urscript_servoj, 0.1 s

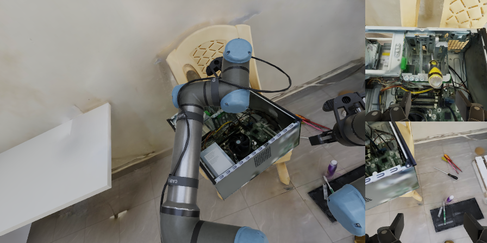R joints -72 -53 -111 -78 83 14, 371 -283 693, 50 1 -86, 4 -100 1, 88. L joints -106 -104 -60 -88 108 -42, 621 -3 742, 40 22 -89, 48 -88 0, 68. Camera -2 -10 1349, 66 24 -71, -5 -93 -35
servoj([-1.2566, -0.9290, -1.9342, -1.3611, 1.4491, 0.2435]) # right
rq_move(0) # right
servoj([-1.8551, -1.8234, -1.0396, -1.5272, 1.8907, -0.7318]) # left
rq_move(57) # left

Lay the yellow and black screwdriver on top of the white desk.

servoj([-1.8507, -1.8294, -1.0347, -1.5325, 1.8833, -0.7298]) # left
rq_move(56) # left
